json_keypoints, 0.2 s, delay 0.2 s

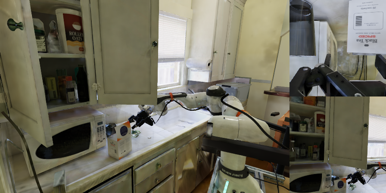R 669 -5 146, 28 87 -41, -95 30 -1, 76. Camera 1 806 632, 53 -81 -24, -84 -55 0
{"arm": {"points": [635.7, -108.6, 196.0, 714.7, -19.2, 146.5, 623.7, 9.8, 145.9]}}

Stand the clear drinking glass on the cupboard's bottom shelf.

{"arm": {"points": [681.8, -119.0, 176.6, 778.8, -43.3, 130.9, 683.7, 4.2, 131.6]}}
